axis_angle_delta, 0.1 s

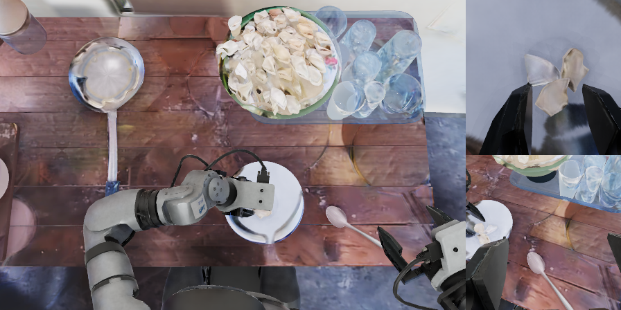R 165 -277 244, 74 33 -58, 38 -92 -3, 80. L 213 -49 45, -6 -54 -84, -99 11 0, 40. Camera 150 -7 865, 19 0 -98, 0 -100 0

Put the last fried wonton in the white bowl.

right position: 0.0 0.0 0.0
left position: 0.5 1.4 3.6; rotation: -0.65 -0.03 0.76 0.8; gripper: 4.5
